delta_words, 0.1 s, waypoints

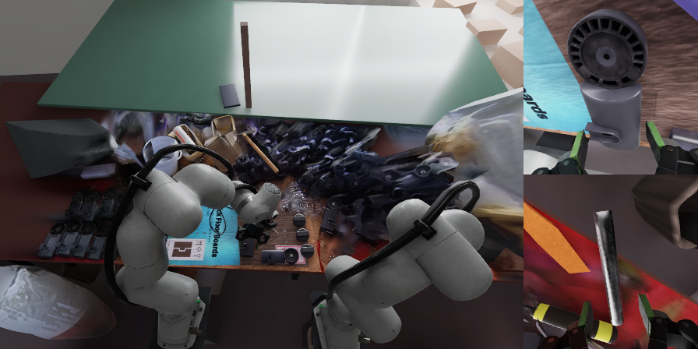R 615 1202 347, 0 100 0, -80 0 -60, 58. L -68 1221 431, -30 89 -33, 95 30 -7, 72. Camera 1260, 0 83 55, 100 1 0

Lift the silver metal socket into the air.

R right 2 down 30 tipaway 0 close 16 L up 70 tipaway 0 open 4
